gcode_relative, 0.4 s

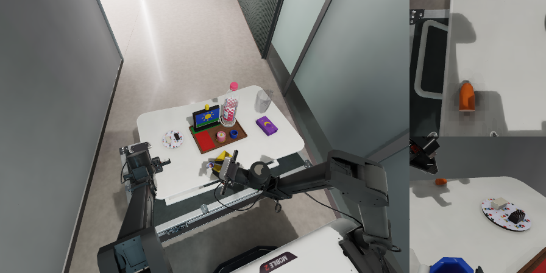R 408 80 77, 70 71 -11, 70 -65 29, 22. L 523 305 44, 71 0 -71, 0 -100 0, 31. Camera 142 209 709, 52 -20 -83, -37 -93 0

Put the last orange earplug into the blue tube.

T1 G91 G1 X0.0 Y0.0 Z0.0 A0.0 B0.0 C0.0 S0.0
T2 G91 G1 X15.0 Y1.2 Z-16.1 A0.5 B-0.4 C0.5 S32.0
